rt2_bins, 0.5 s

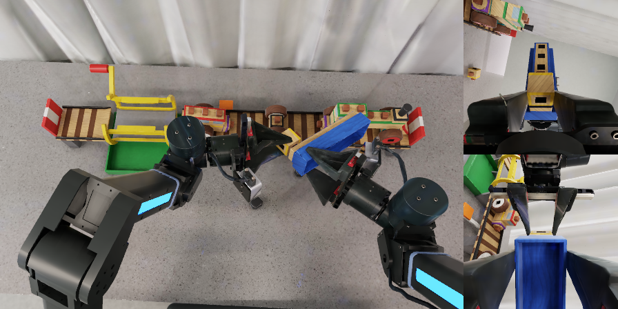R 342 -134 257, 64 75 -17, 25 0 97, 52. L 377 -92 248, 9 -99 -4, 25 -2 97, 31. Camera 150 3 845, 33 1 -94, -1 -100 -1

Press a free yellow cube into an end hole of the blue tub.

0 129 128 129 127 126 127 221 122 126 129 132 122 127 255
